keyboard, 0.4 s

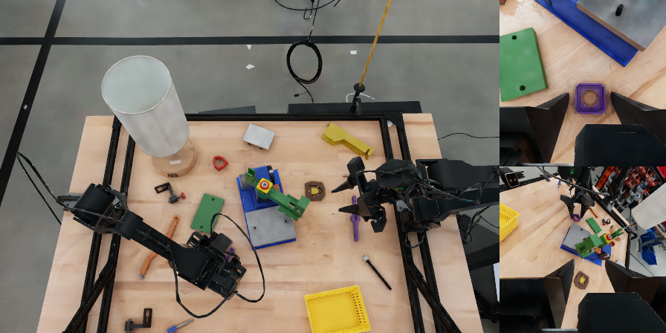R 216 836 273, -75 66 2, -41 -49 77, 45. L -86 1034 179, 29 87 40, 80 1 -60, 61. Camera 1049, -1 92 40, 100 1 0

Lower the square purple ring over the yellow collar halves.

R> x1 L> x55
